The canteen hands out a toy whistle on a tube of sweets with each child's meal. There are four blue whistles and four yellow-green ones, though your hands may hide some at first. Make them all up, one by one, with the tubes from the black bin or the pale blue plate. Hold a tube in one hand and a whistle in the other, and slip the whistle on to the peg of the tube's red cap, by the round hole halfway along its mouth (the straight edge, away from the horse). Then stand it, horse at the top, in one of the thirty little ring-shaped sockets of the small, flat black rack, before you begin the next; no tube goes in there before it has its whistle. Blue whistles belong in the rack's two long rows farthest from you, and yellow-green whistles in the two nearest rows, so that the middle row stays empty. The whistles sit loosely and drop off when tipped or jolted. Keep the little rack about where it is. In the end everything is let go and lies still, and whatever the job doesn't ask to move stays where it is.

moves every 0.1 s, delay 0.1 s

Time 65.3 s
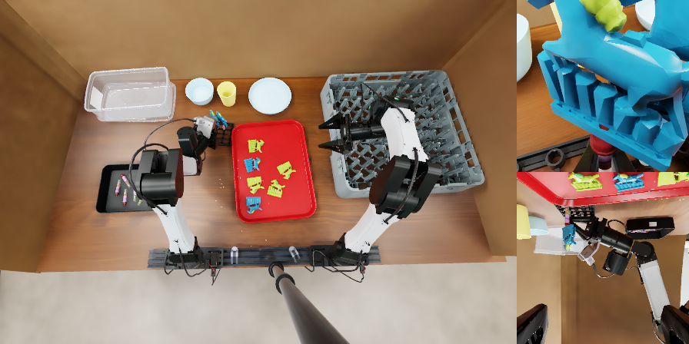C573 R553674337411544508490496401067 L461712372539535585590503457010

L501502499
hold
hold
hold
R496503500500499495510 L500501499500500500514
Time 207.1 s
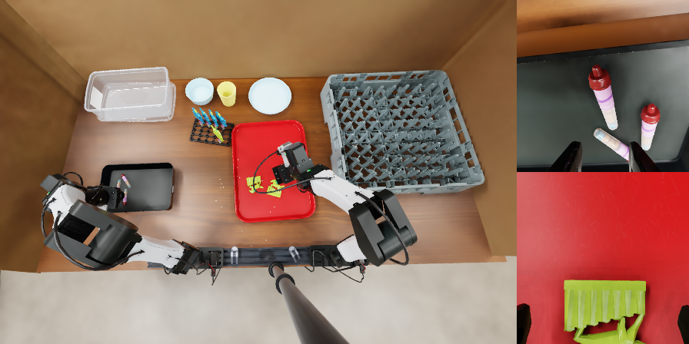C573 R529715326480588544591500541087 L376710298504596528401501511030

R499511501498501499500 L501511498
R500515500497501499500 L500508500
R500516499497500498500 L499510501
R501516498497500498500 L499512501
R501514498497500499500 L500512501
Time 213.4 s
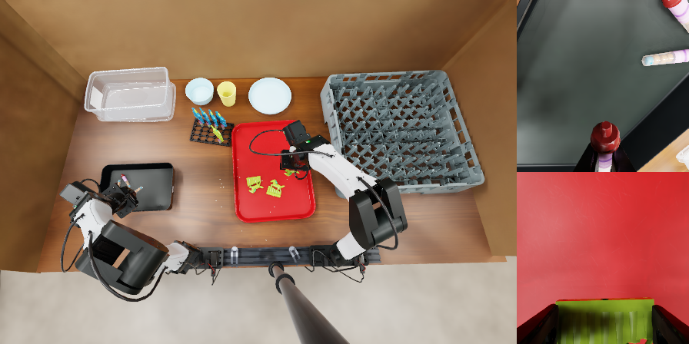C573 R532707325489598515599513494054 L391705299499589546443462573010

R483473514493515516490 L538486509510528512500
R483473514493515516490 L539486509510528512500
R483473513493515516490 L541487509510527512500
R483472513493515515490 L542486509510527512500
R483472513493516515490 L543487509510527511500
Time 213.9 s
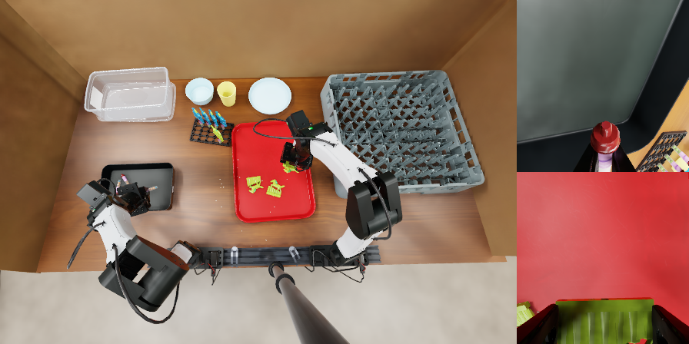C573 R532704325484599502595516473054 L405701301503585553475449582010

R483473514493516515490 L543488508510527511500
R484474513493516515490 L545489507510526510500
R484474513493516515490 L546489507510526510500
R484473513493516515490 L546489507511525510500
R484473513493516515490 L546489506511525510500
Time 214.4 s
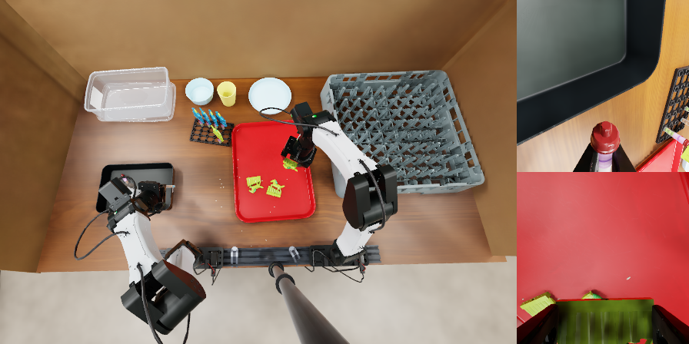C573 R532701325479597491588515455054 L420698303509581559507441580010

R484473513493516515490 L547490506511525510500
R484474512492516515490 L547490506511524510500
R484474513492517514490 L547492505511524510500
R484474513493517514490 L545493503510522510500
R484474513493517514490 L543495503510521510500
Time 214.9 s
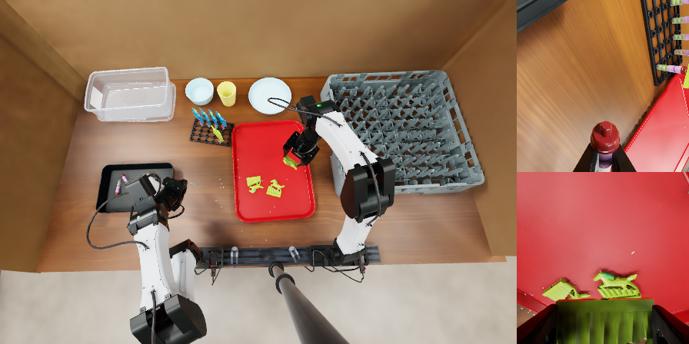C573 R532697325471593479576510436054 L440694306521573565543433561010

R485474512493517514490 L542495503510520511500
R485475513492517514490 L541496503510520511500
R485475512492517514490 L540496502510519511500
R485475513492518514490 L539497503510519511500
R485475512493518514490 L539497503511518511500
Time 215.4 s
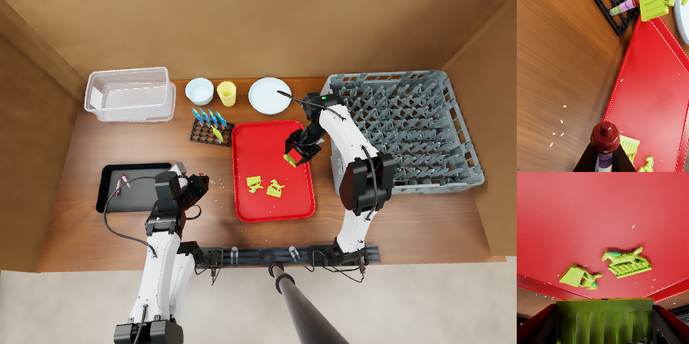C573 R532694324462588471564502423054 L457692308532567566565433536010

R485475513493518514490 L538498503511518511500
R485475512492518513490 L537500502511518511500
R485475512492518513490 L536501503511518511500
R485476512492518513490 L536502503512518512500
R485476513492518513490 L536501503513519511500
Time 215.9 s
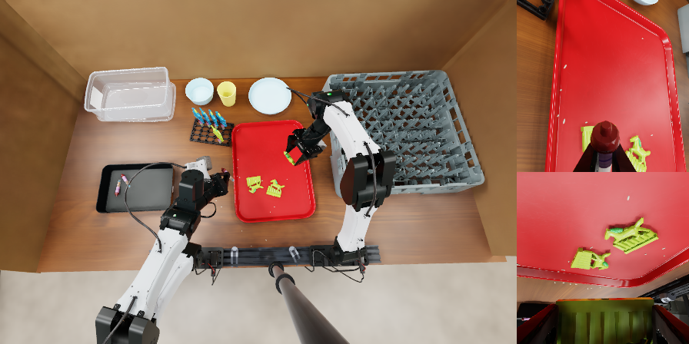C573 R531691324451580466547491412054 L477688311546559567579439500010

R486476513491518513490 L535501502513519511500
R486476513491518513490 L534501502514519511500
R486476513492519513490 L535500503515520511500
R485476513492519513490 L534499503516520510500
R486476512491519513490 L534497504516520510500
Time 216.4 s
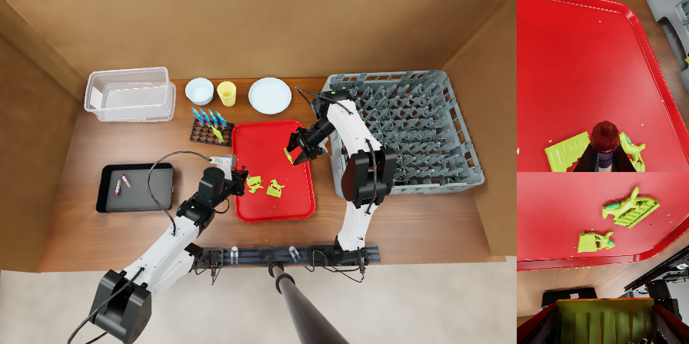C573 R530688324441572464531479407054 L493690313556554563582451470010

R486478510490519513490 L534494504517520509500
R487479508488519513490 L535491505518521508500
R487481507487519513490 L535486508520522507500
R487481507488519513490 L536485507520523506500
R487481507488519513490 L535487505520524505500
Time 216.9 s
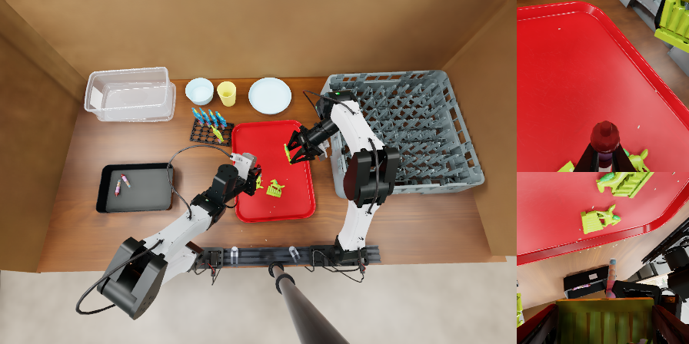C573 R529686324431564465517468407054 L503692315563550559577467446010

R487480508489519512490 L535488503521525504500
R487478509489519512490 L533489502521525504500
R487476509490519512490 L531489501520524504500
R489474509494515512490 L524488499516519502500
R489472508498512511490 L521488499512515500500
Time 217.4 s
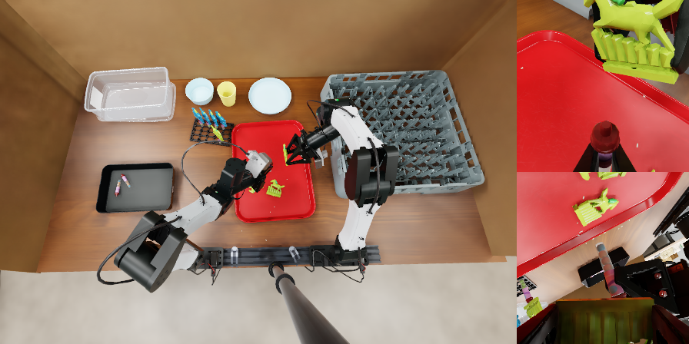C573 R526689324422554468501449414054 L514693319574543551561489421010

R488471508501510510490 L519489500509511499500
R488472507502509510490 L518490502507509498500
R488471506503508509490 L517489502506508498500
R488471506503507509490 L516490502506508498500
R488471506503507509490 L517489502506508498500
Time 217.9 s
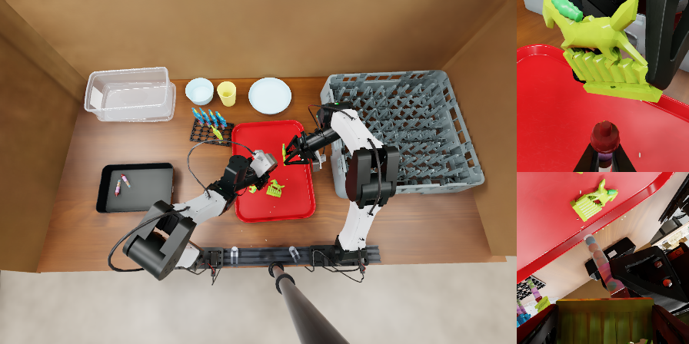C573 R525689324419551471495444417054 L518694320578541548554496416010

R488471506503506510490 L517490502506508498500
R489471506504505510490 L514488500505506498500
R489471506505504509490 L512488499504505497500
R490471506506504509490 L510487498503505497500
R490471506506504509490 L510487499503504497500
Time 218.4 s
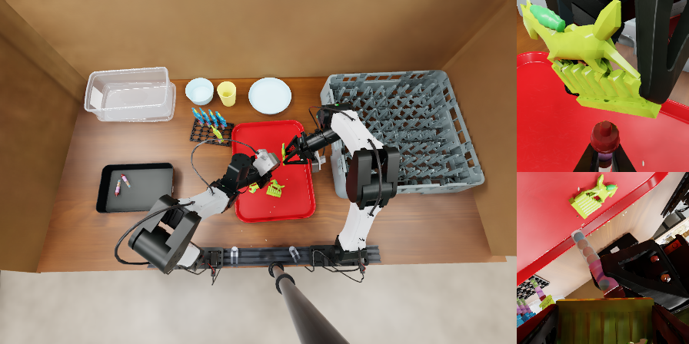C573 R525689324418549472493442419054 L520694321579540546551499414010

R490471505506503509490 L509488498503504497500
R491474504505503508490 L509488498502504497500
R493483503503502506490 L507490498502504498500
R495491503501501504490 L505493499501503499500
R497496502 L502496499
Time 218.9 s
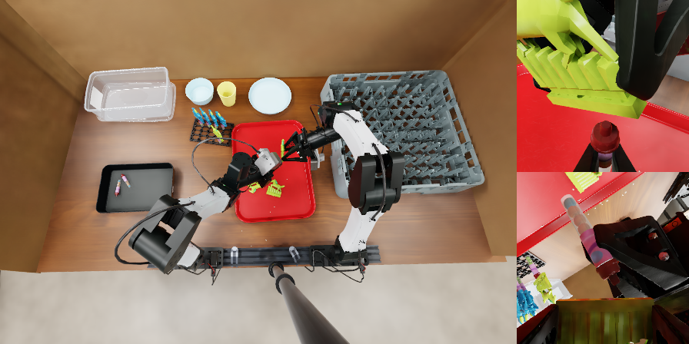C573 R523683325414546477494446416054 L522692321581538545548499413010

R499499501 L501499499
hold
hold
hold
hold
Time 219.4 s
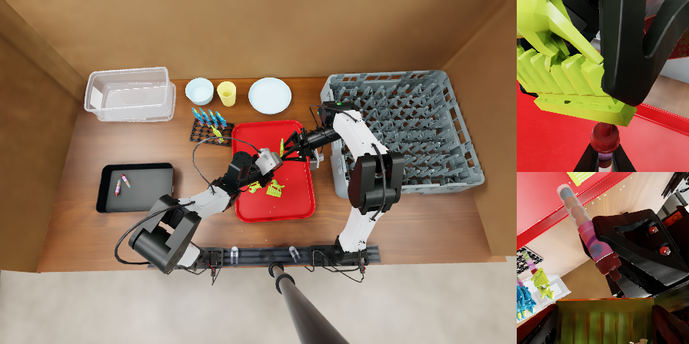C573 R522682325413544477494446416054 L522692321582537543547499412010

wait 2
L498496502501497499500
L495494504501495499500
L495493505501495500500
L495492507501494500500
L496494508500494500500
L497494510500494499500
L498495510500494499500
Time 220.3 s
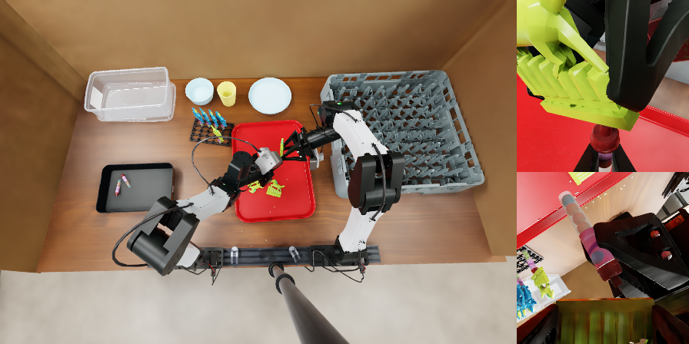C573 R522682325413544478494446416054 L522690322581537545549500413010

L498496510500494499500
L497498510499494499500
L497499510499494499500
L498499510499494499500
L498499510499494499500
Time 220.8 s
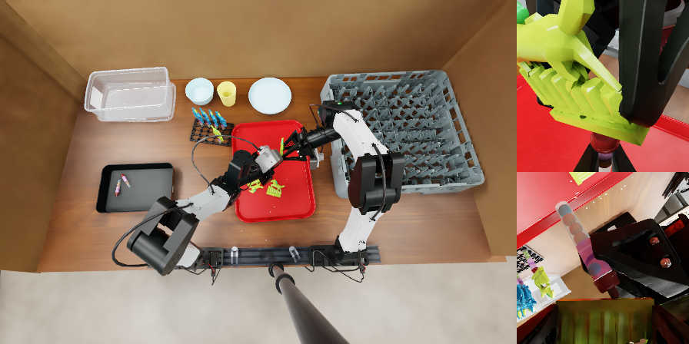C573 R522681326413545478494447416054 L522689323580537547550501413010

R500502500505497502490 L498499510499495499500
R500502500511494503490 L498498510499495499500
R500502500516492504490 L498498510499495500500
R500502500518491505490 L498498509499496499500
R500502500519490505490 L498497509500496499500
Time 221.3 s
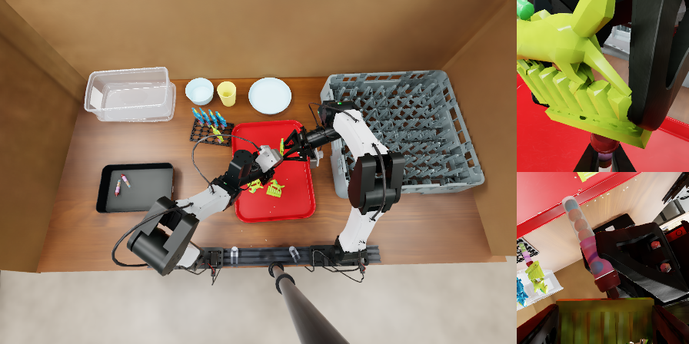C573 R522681326413544478500455411054 L522689323580537547550500414010

R500502500520489505490 L498497508500496499500
R500503499521489505490 L498496506501497499500
R501504499521489505490 L499496504
R501504499520489505490 L500497502
R501505498520489505490 L500496501
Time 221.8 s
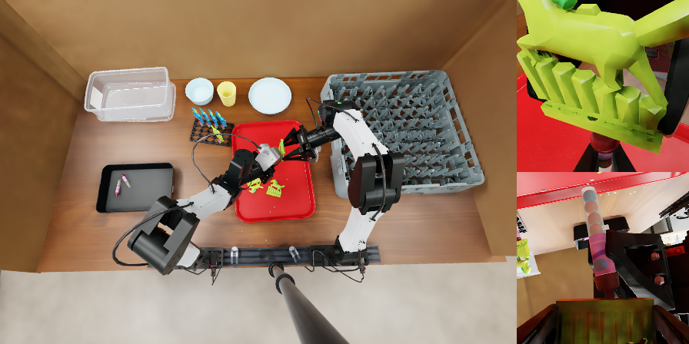C573 R522681326413544478514479403054 L522689324579538549553499415010

R501505499515492503490 L500497500
R501505499509495501490 L501497499
R501505499504497500490 L501497499
R501505499 L501497499
R502505499 L501498499
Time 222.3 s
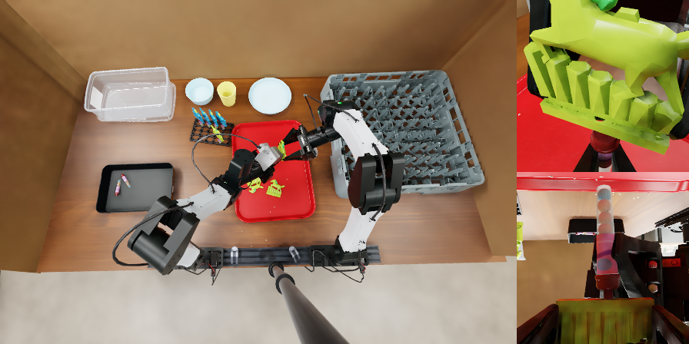C573 R522680326413543478522494403054 L522689325578538550555500416010

R501506499 L501498499
R501506499 L501498499
R502506499 L501498499
R501505499 L501498499
R501505499 L500498499
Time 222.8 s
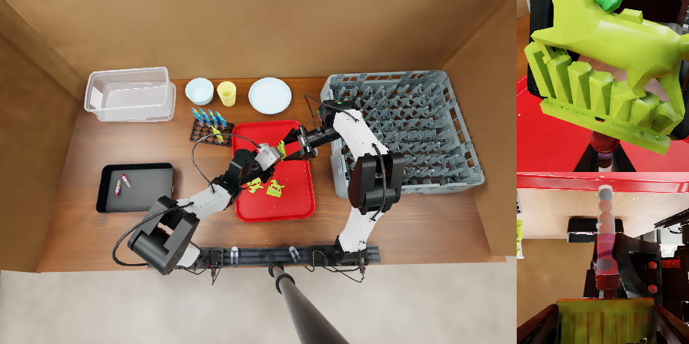C573 R522680326413543478522495403054 L522689325578537551555500416010

R501505499 L500498499
R501504499 L501498499
R501504499 L501498498
R501504499 L501498499
R501504499
R501504499
R501504499 L500498499
R501504499
R501504499
R501504499 L501499499
R501504499 L501499498
R501503499495502498490 L501497499
R501504499491504497490 L500497499
R501504499498501499490 L500496499
R501503499506496501490 L501495499
R501503498504497500490 L501495499
R501503499501499499490 L501494499
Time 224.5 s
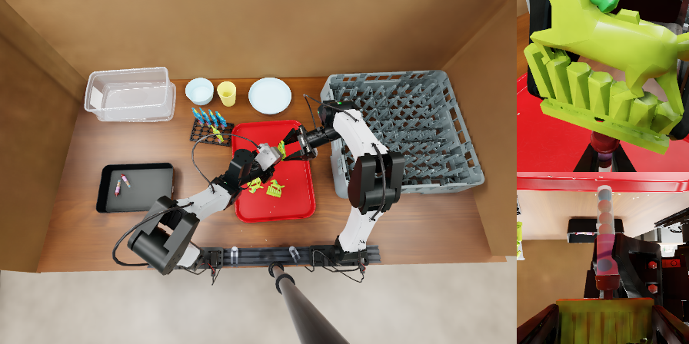C573 R522681326413543478523495403054 L522689325578538550554500416010

R501502500 L501494500
R501502500 L501494500
R501502500 L501494500
R501502500 L501494500
R501502500 L501494500
R501502500 L501494500
R501502499 L501494500
R501502499 L501494501
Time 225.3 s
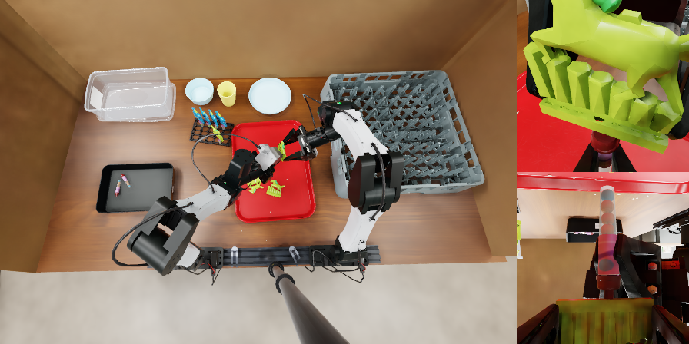C573 R522681326413543477523496403054 L521689325578538550554499416010

R501502499 L501494501
R501502499 L501494501
R501502499 L501495501
R501502499 L501495501
R501502499 L501495501
R501502499 L501495501
R501502499 L501496501
R502502499 L501496501
R502502499 L501496501
R502502499 L501496501
R502502499 L501496501
R502503500 L501496501
R502503499 L501497501
R502503499 L501497500
R502503499 L501497501
R502503499 L501497501
R502503499 L501497500
R502503499 L501497500
R502503499 L501498500
R502503499 L501498500
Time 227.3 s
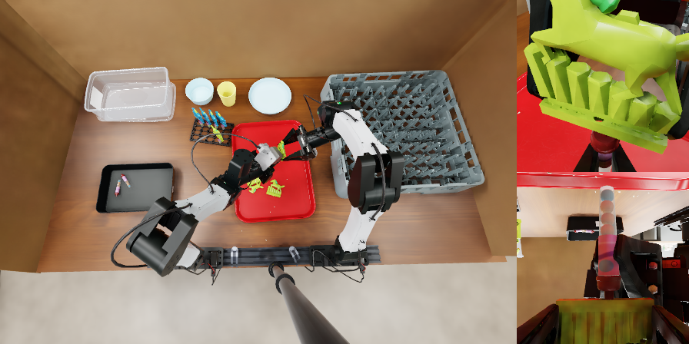C573 R521680326412542477522495403054 L521689325578538550554499416010

R502503499 L501498500
R502503499 L501498500
R502503499 L501498500
R502503499 L501498500
R502504499 L501504500
R502504499 L501508500
R502504498 L501513500
R502507497501498496490 L501517498
R502510496500498494490 L501523497497501502500
R502511495500497494490 L500527496496501503500
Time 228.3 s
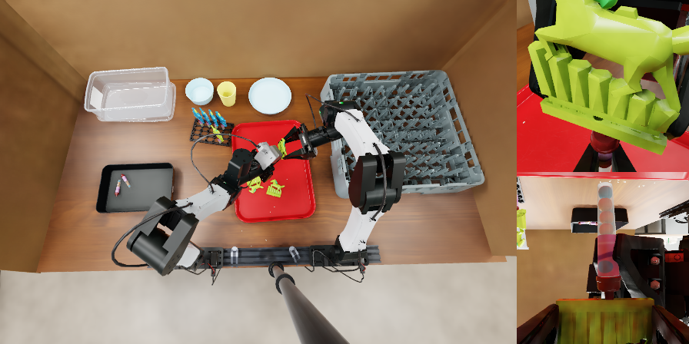C573 R522678327410539480520495402054 L522687326578535552555501416010

R501511495500497494490 L500530495496501503500
R501511495500497494490 L499533495495501503500
R500511494500497493490 L498533494494501504500
R499511494500496494490 L497532494494500505500
R499510494500496494490 L496531494494500505500
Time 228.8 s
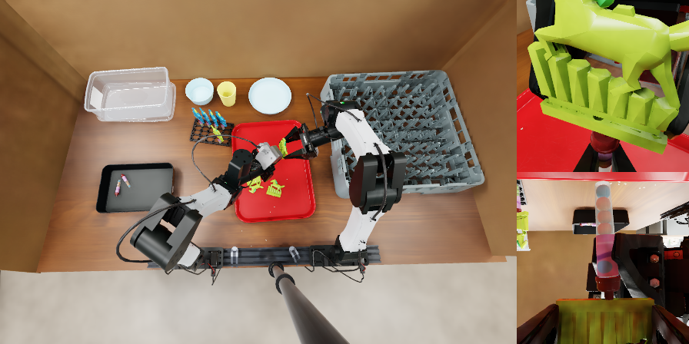C573 R522679327410539480520495402054 L523687326580532551554502416010

R499510494501496494490 L496531494494500505500
R498510494501496494490 L496531494494500505500
R499510494501496494490 L496531494494500505500
R498509494500497495490 L496529494494499505500
R497507495500497496490 L495527495494499505500
R497505495500498498490 L494524495494498505500
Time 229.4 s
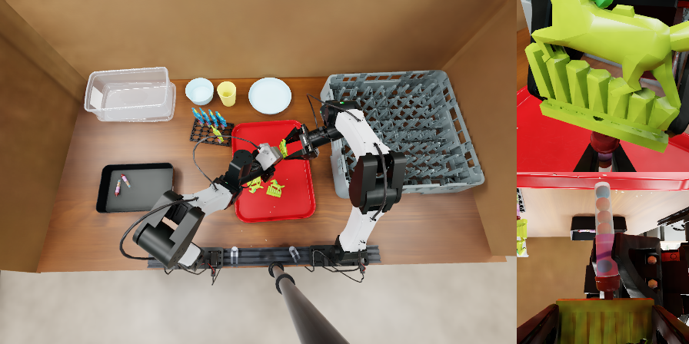C573 R523681327412543479521495402054 L523689326581532550552501415010

R497501496 L495520496495498504500
R497498498 L495516498496498504500
R497495500 L495513500497498503500
R497494501 L495511501498498503500
R498493501500501503490 L495510501498498503500
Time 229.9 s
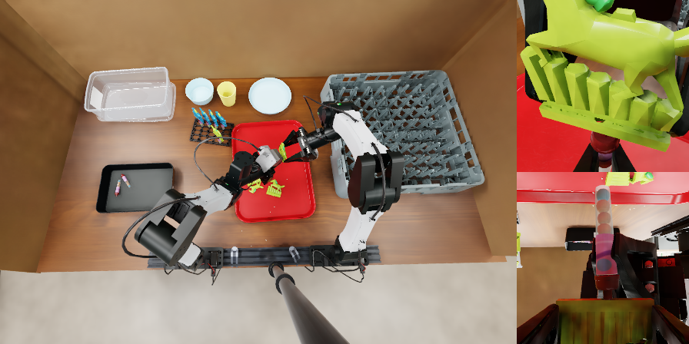C573 R523683325415547477523494403054 L523692325580534549552500414010

R498493501500501503490 L495509501498498502500
R498493501500501503490 L496508501498498502500
R498493501500501503490 L496508500498498502500
R498493501500501503490 L496508500498498502500
R498493502500501503490 L497507499
R500494502 L498507498
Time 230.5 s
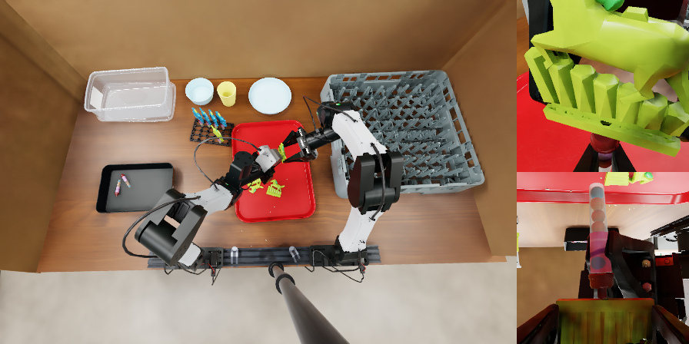C573 R522683325414546476524494403054 L522692325579535550553501415010

R500495502 L498505498
R501496503 L499503499
R501497502
R502498502
R502498502
